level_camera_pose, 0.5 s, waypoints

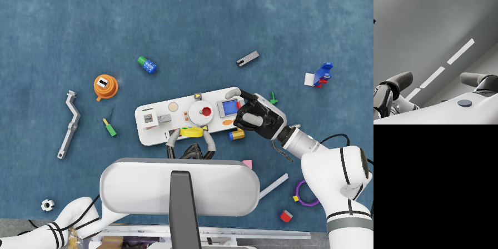R 115 849 170, -64 -76 11, -47 50 73, 61, tips -4 83 137, -14 135 153, -14 79 81, -30 80 71, -46 83 61. L 11 904 116, 11 24 96, 99 -8 -9, 53, tips 2 83 133, 19 131 150, 18 80 82, 34 81 71, 54 79 71. Camera 1120, 0 99 15, 100 0 0
R529712293436424511453550573061t500500500i500500500m500500500r500500500l500500500 L503726279511524596599492491053t500500500i500500500m500500500r500500500l500500500

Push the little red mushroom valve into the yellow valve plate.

R529712293436424512453550573068t500501499 L512720283521506598597511479006i500499500
